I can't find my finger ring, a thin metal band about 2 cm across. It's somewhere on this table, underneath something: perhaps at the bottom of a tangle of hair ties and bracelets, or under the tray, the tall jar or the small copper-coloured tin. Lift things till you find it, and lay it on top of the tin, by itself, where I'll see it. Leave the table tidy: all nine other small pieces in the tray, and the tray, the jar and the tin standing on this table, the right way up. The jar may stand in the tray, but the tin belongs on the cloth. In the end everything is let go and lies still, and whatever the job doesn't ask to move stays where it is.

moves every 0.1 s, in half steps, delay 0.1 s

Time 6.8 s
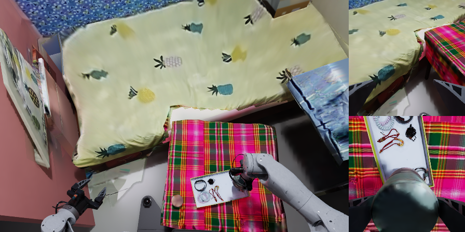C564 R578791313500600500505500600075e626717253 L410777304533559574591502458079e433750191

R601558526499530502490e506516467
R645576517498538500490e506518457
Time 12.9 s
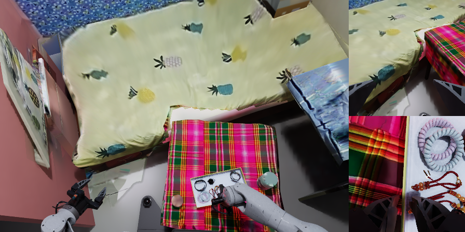C564 R556835290487599497479500598020e618740245 L410777304533559574591502458079e433750191

R500506498
hold
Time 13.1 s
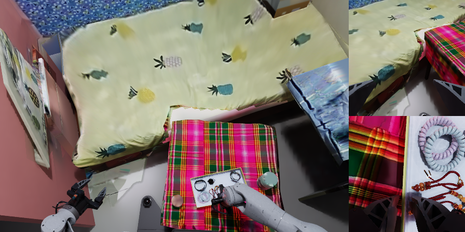C564 R556836290487599497479500598020e618740245 L410777304533559574591502458079e433750191

R500502498500500500480
R500502498500500500480
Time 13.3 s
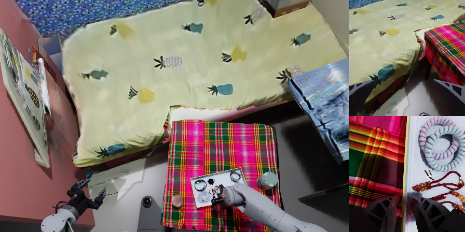C564 R556836290487599497479500598014e618740245 L410777304533559574591502458079e433750191

R500502498500500500492
hold
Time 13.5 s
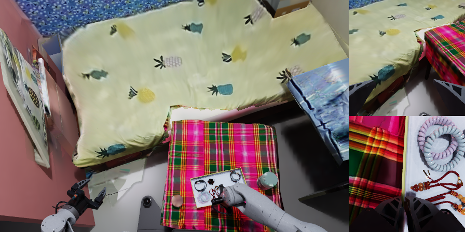C564 R556836290487599498479500598003e618740245 L410777304533559574591502458079e433750191

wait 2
R500486498
R500474498
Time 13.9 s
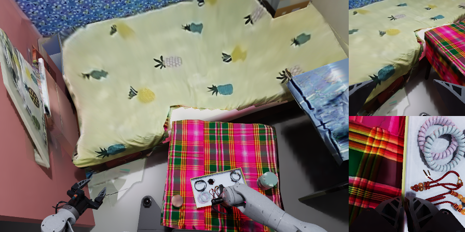C564 R555836290487599498479500598002e618740245 L410777304533559574591502458079e433750191

R500456498
R501442504
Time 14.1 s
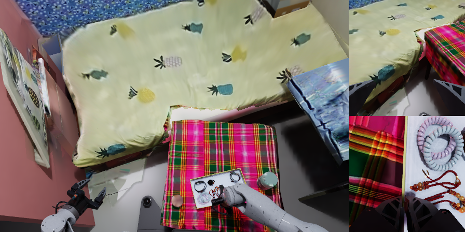C564 R555832289487599496479501598002e619738245 L410777304533559574591502458079e433750191

R500460508
R500484508
